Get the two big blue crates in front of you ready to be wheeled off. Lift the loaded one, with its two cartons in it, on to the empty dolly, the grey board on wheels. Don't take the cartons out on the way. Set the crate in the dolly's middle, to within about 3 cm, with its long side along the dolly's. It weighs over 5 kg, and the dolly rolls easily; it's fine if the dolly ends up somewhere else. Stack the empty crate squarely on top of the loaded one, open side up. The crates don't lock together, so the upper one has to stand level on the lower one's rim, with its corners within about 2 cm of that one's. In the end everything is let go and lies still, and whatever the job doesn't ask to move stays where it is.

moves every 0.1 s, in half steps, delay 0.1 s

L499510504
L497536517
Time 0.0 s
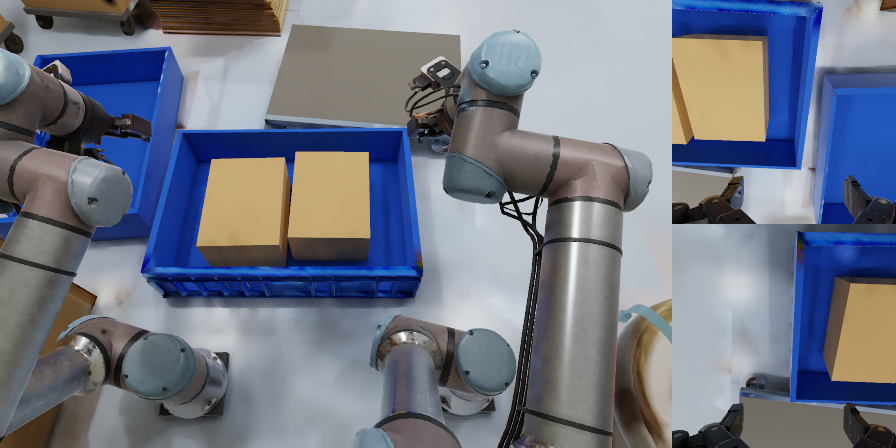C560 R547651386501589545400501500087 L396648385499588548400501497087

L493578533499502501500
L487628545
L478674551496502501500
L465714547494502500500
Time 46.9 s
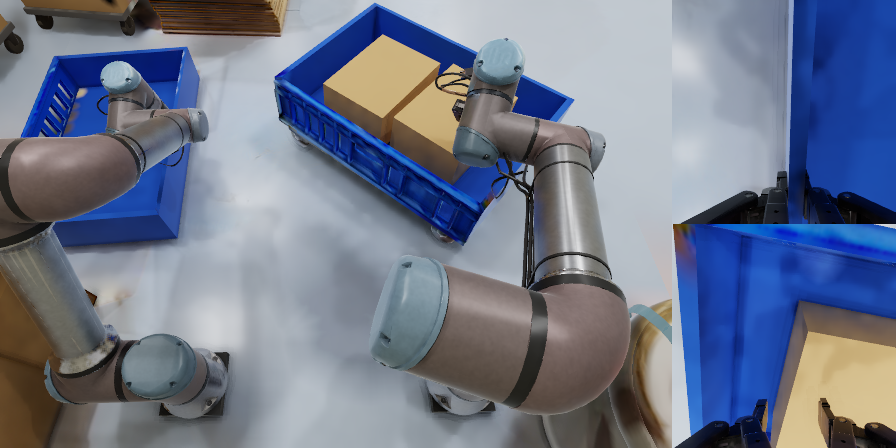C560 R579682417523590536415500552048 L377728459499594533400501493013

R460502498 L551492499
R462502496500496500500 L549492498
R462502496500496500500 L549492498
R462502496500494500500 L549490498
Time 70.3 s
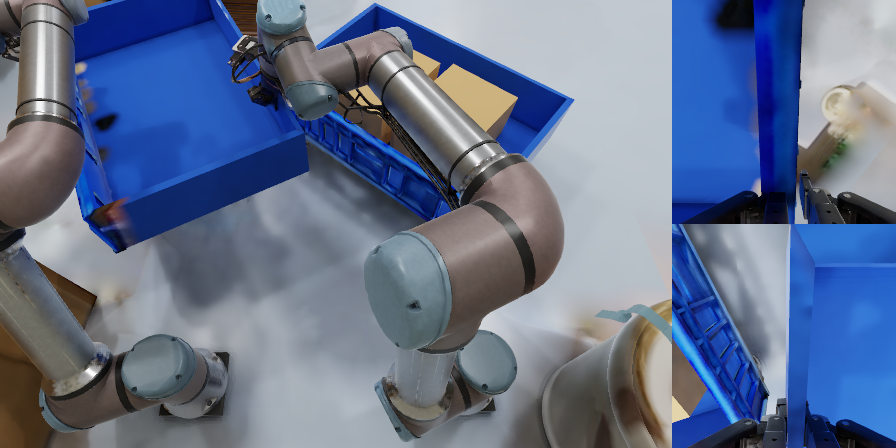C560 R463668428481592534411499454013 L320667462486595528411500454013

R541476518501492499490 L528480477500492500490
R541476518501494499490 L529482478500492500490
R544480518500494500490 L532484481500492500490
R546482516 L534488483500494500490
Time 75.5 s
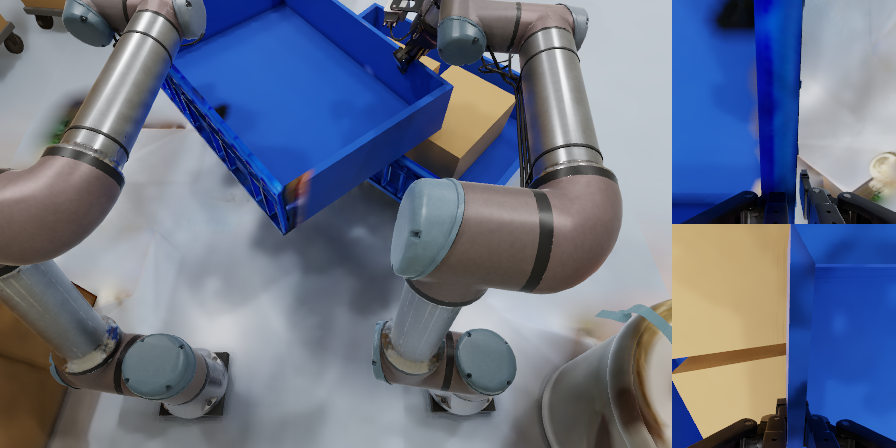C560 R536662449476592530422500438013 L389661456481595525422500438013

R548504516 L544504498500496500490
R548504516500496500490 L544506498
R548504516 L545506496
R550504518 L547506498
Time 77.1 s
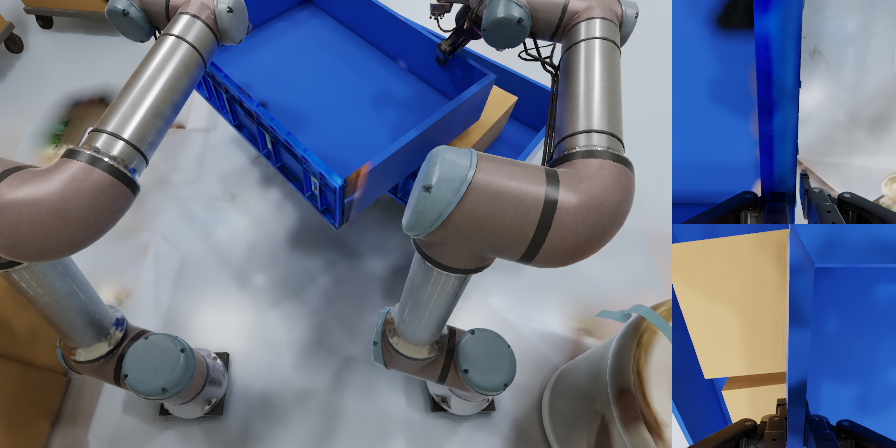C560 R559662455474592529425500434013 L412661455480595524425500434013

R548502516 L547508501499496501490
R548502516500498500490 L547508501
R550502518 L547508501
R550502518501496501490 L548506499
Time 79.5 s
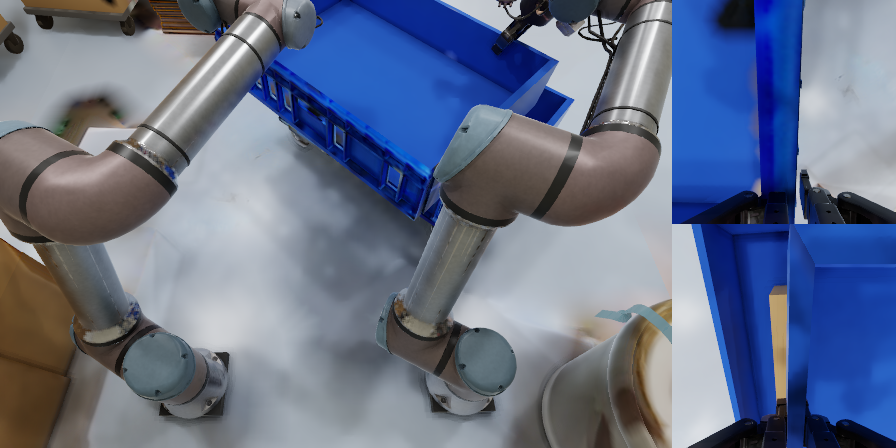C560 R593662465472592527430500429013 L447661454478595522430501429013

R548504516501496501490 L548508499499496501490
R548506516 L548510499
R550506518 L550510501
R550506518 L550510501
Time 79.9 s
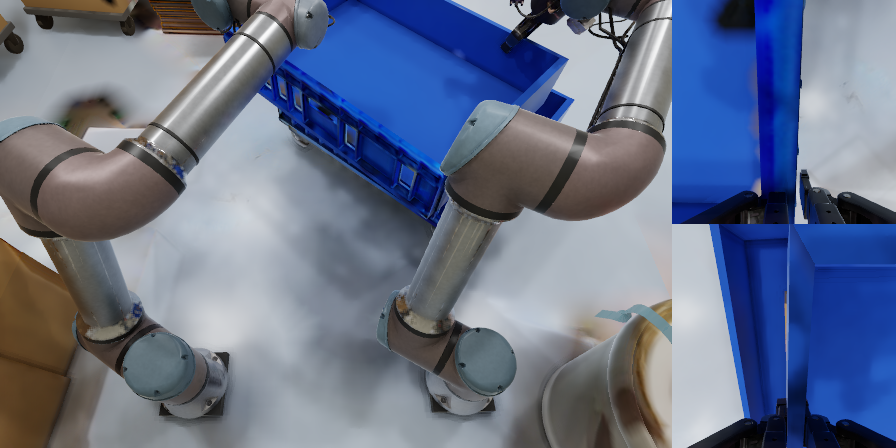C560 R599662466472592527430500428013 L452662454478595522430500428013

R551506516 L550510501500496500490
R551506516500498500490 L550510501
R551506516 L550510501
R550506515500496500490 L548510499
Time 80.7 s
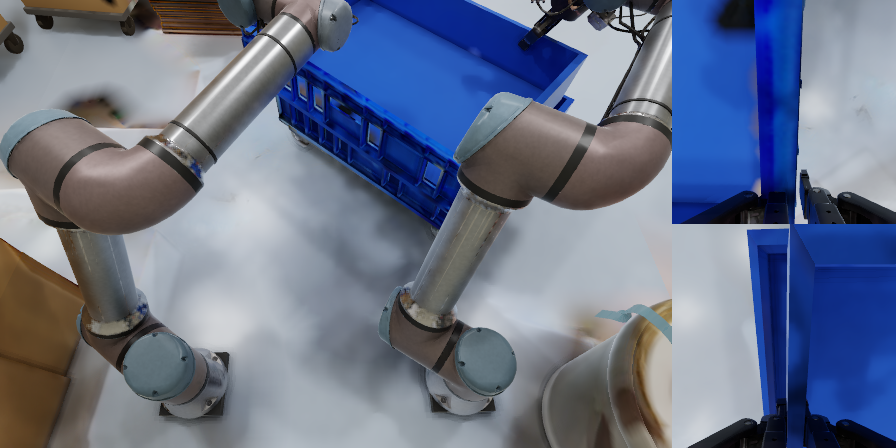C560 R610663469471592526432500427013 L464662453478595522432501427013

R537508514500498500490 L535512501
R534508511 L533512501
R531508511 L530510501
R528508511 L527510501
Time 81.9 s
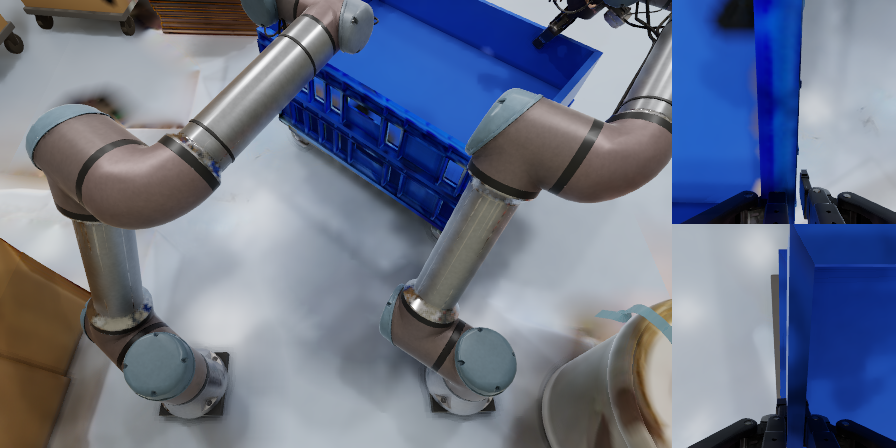C560 R619664472471592526433500426013 L473664453477595521433501426013

R511506505 L510508501
R511506505 L510508501
R510506504 L510508501
R510506504 L508508500
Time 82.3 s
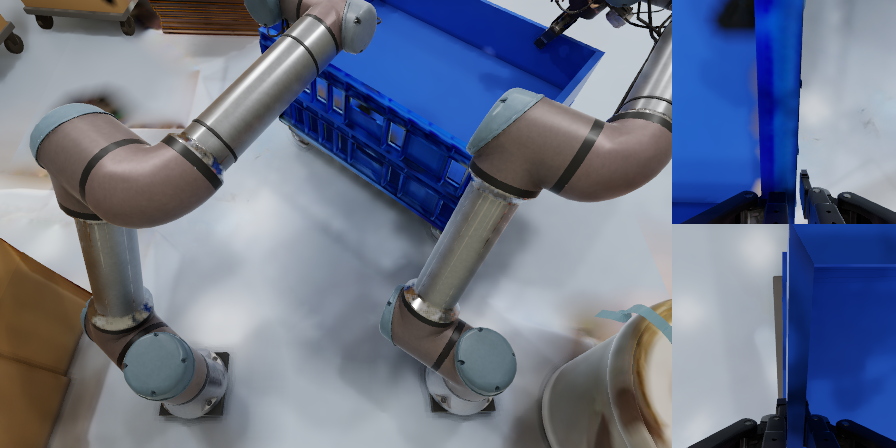C560 R620664472471592526433500426013 L474664453477595521433500425013

R510506504 L508508500
R510504504 L508508500
R511504505501498501490 L508508500
R511504505 L510508501
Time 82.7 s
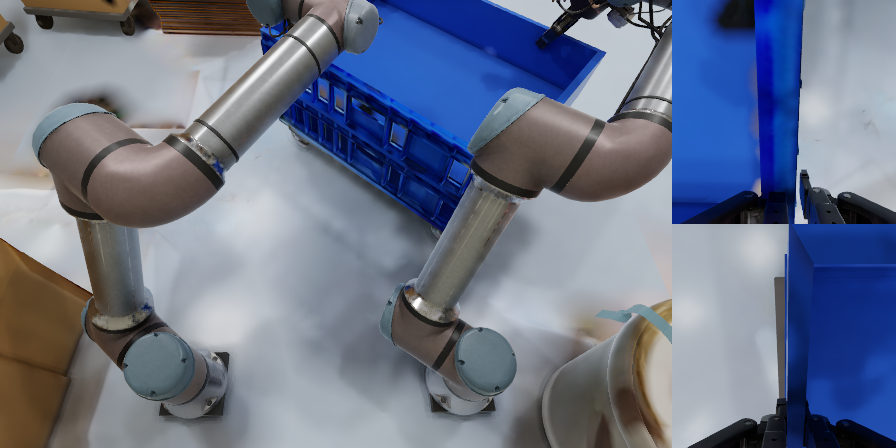C560 R621664472471592526433500425013 L475664453477595521433500425013

R511506505 L510508501
R510506507 L510510501
R509506506 L507510501
R507504504 L506508500
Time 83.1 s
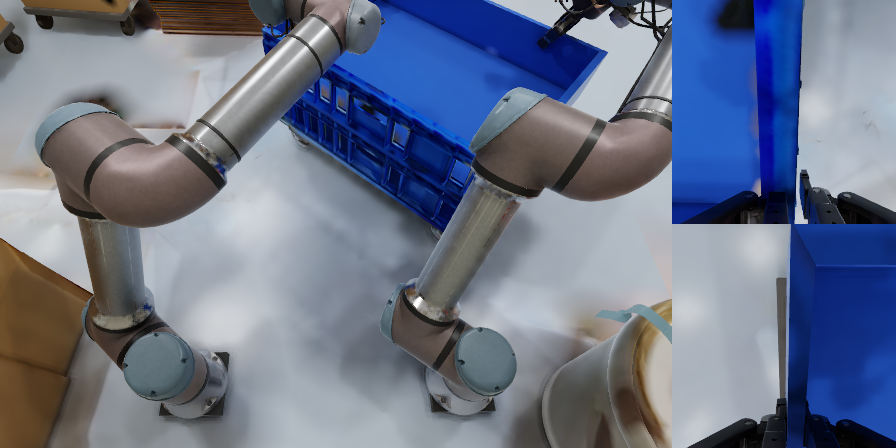C560 R622665473470592526434500425013 L476664453477595521433501425013

R504504504 L503508500
R504504504 L501508501
R503504503 L501508501
R503502503 L500506500
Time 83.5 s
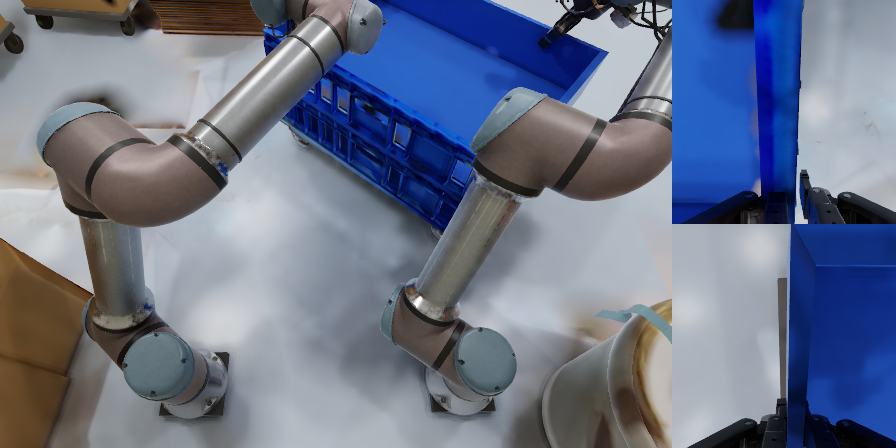C560 R623665473470592526434499425013 L477664453477595521433500425013

hold
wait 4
R500504500 L499504501
R501510499 L497510503
R500512497 L499512504
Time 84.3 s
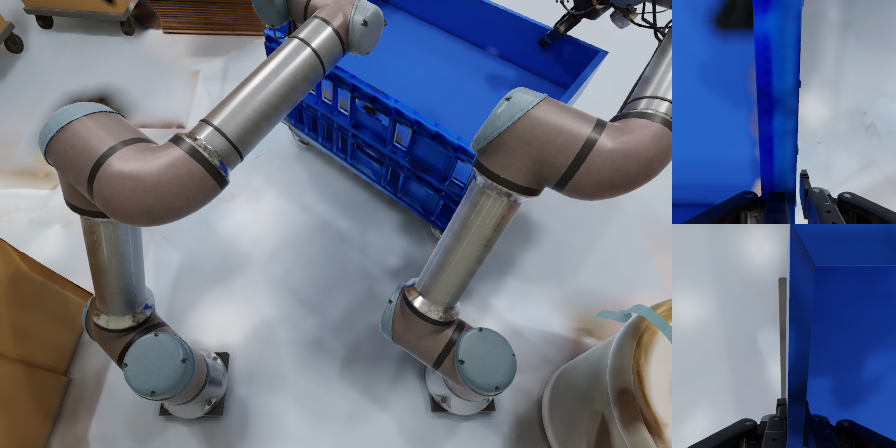C560 R623665474470592526434500425013 L477665453477595521433500425013

R500514497 L497514506
R500510497 L497512506
R499506496 L496510504
R499504496 L496508504
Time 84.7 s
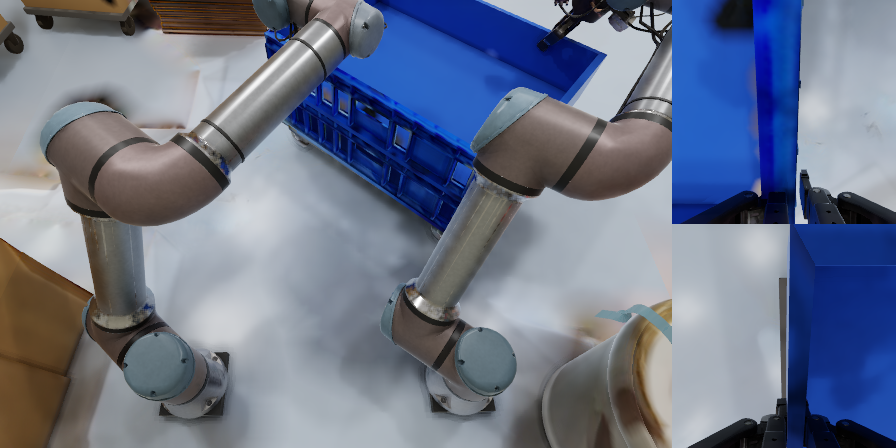C560 R623667474470592526434499425013 L477667454476595521433500425013

R499502496 L497506503
R499500496499502499540 L497502503500500500540
R499498496499502499540 L496500501500500500540
R500498497499502499540 L496500501500500500540
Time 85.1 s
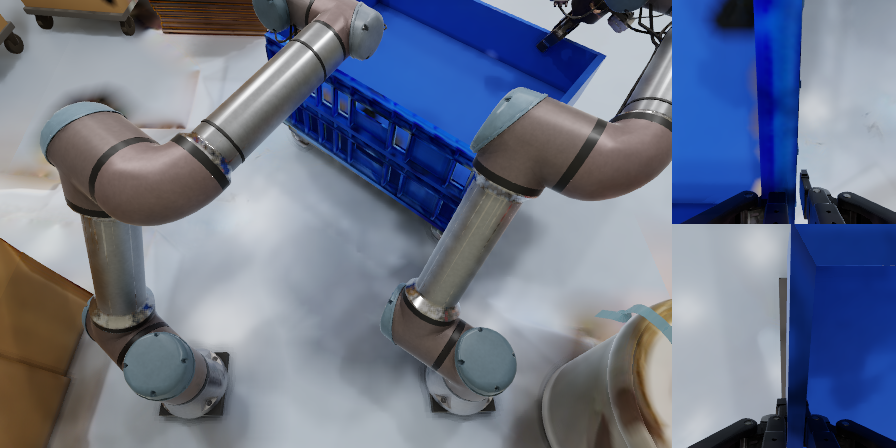C560 R623668473470592526434500425013 L477668454476595521433500425013

R500498497499500499540 L497498500501500499540
R497494497500500500540 L501492499501500499540
R497488497500500500540 L503486497501500499540
R500478494500500500535 L506474494500500500534
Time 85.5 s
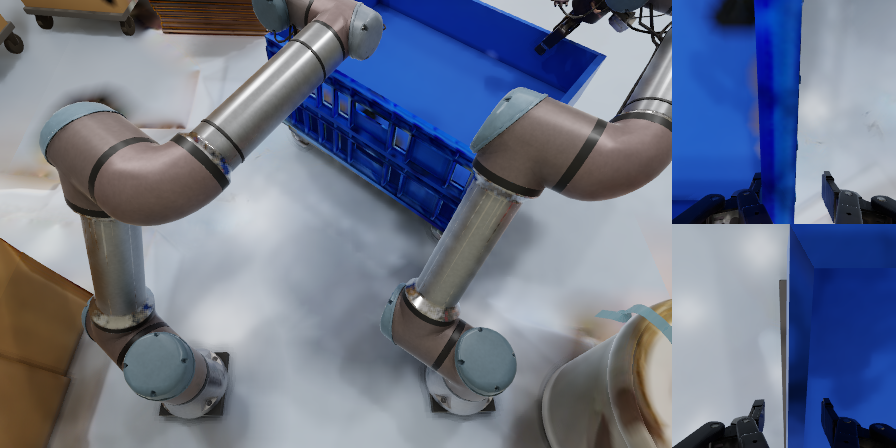C560 R623667473471592526433500425053 L476667454476595521433500425053

R503466491500500500535 L506466491500500500534
R504460490500500500525 L508458489500500500520
R507456487500500500510 L510456487500500500505
R507454487 L511454486
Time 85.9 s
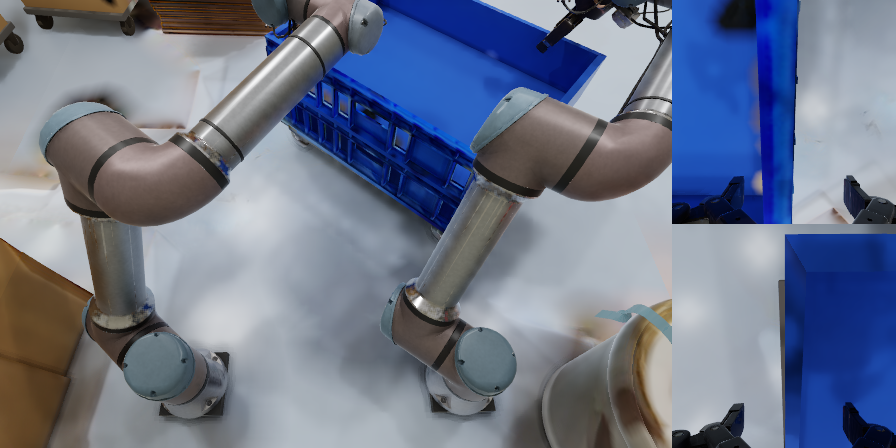C560 R624663472471592526433500426088 L477663453476595521433500425087

R508454486 L511452486
R508454486 L511452486
R504458482 L505456480
R500462475 L502460475
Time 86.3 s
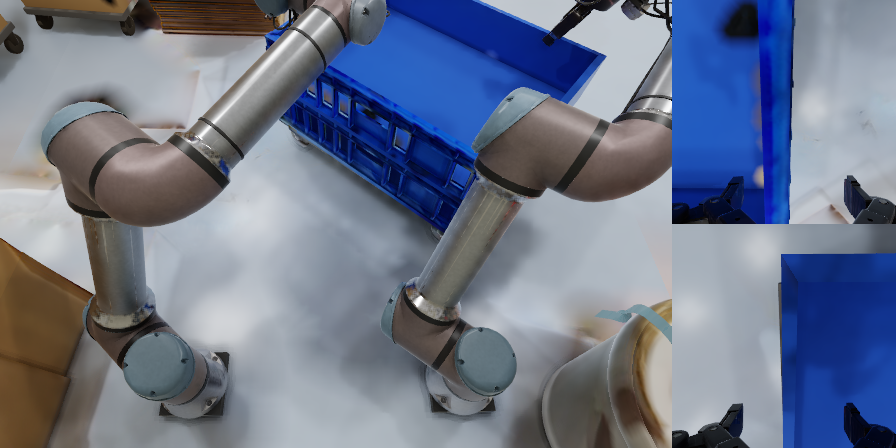C560 R625657471471592526433500426088 L478658452476595521434500425087

R495466470 L497462469
R494464466 L495462465
R492464465 L494462463
R491468463 L492464462
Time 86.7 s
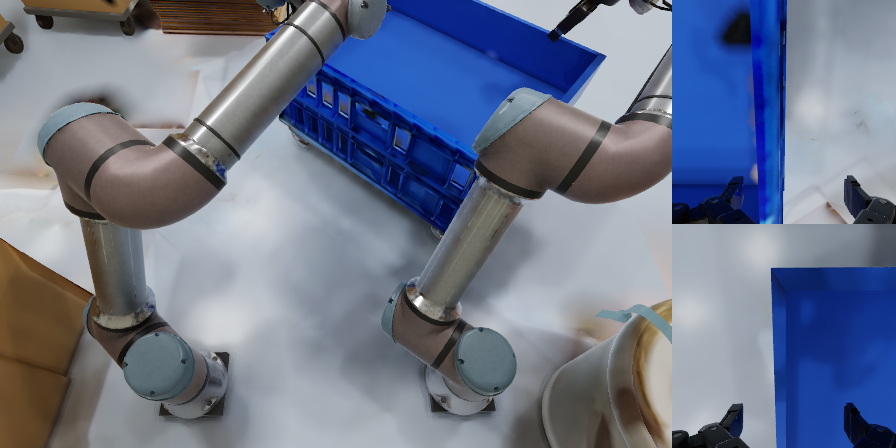C560 R624653467471592526433500426088 L477653448476595521434500425087

R491468463 L492466462
R491468463 L492466462
R492476470 L494474472
R494484480 L495482479
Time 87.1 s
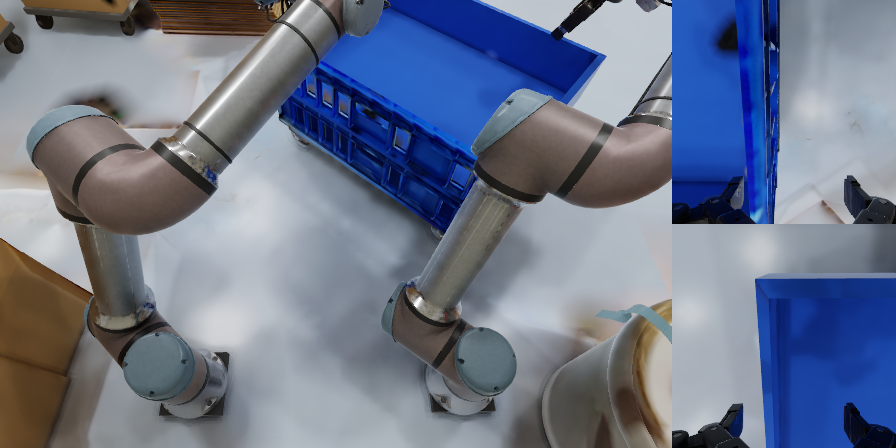C560 R623649463471592526433500426088 L476649444476595521434500425087

R496492487 L498490487
R497498494 L500494492
L500496494
L501498496
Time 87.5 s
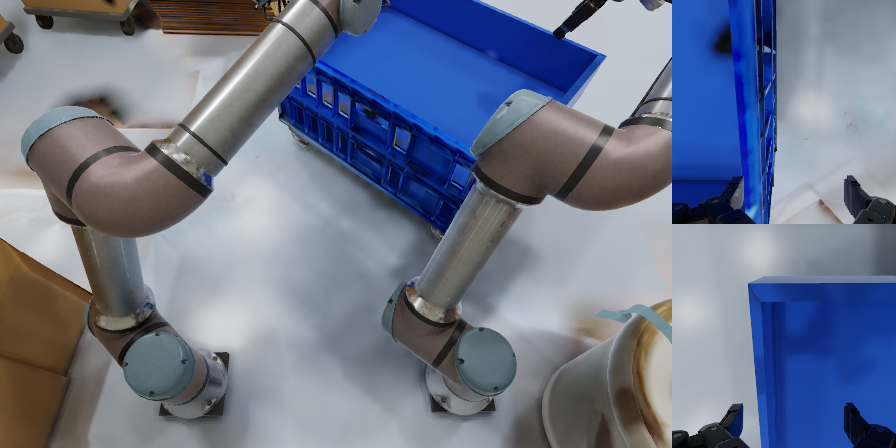C560 R623648462471592526433500426088 L476648443476595521434500425087

hold
hold
hold
hold
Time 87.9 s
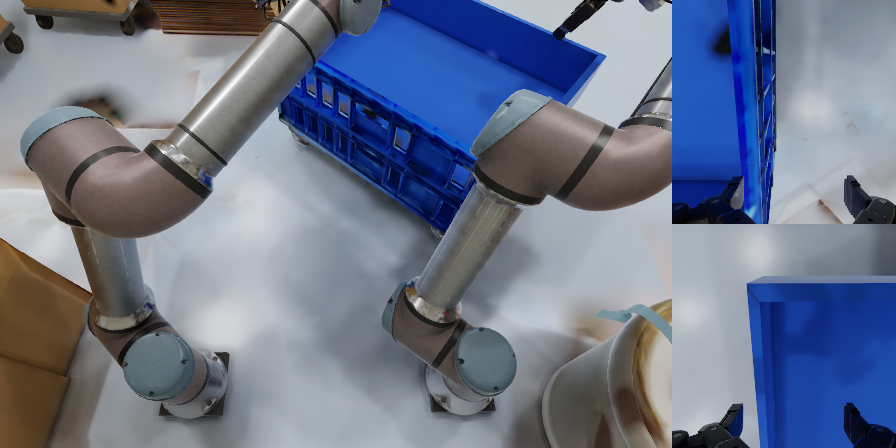C560 R623648462471592526433500425088 L476648442476595521433500425087

hold
hold
hold
hold
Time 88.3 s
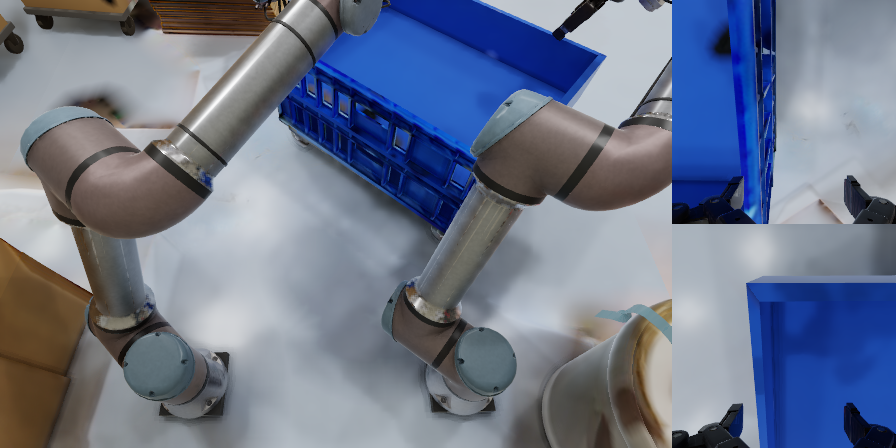C560 R623648462471592526433500425088 L476648442476595521433500425087

hold
hold
hold
hold
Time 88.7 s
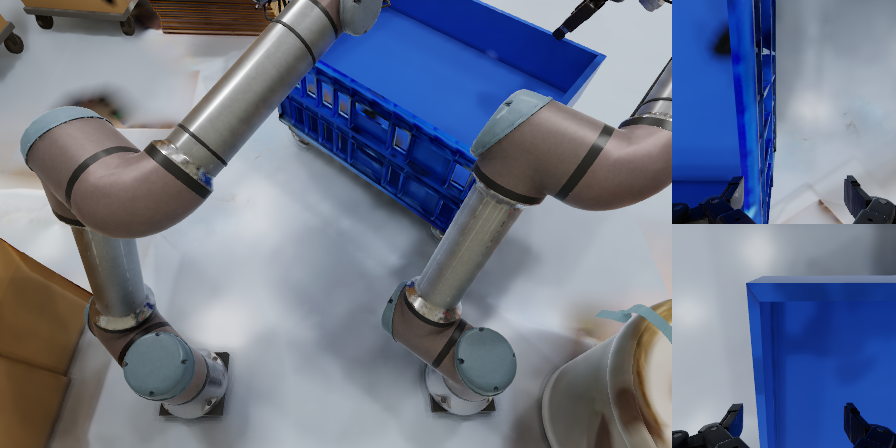C560 R623648462471592526433500425088 L476648442476595521433500425087

hold
hold
hold
hold
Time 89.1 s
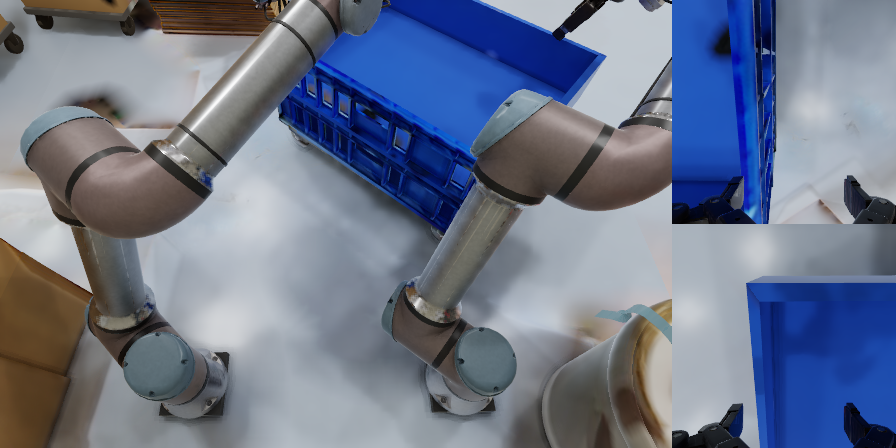C560 R623648462471592526433500425088 L476648442476595521433500425087

done
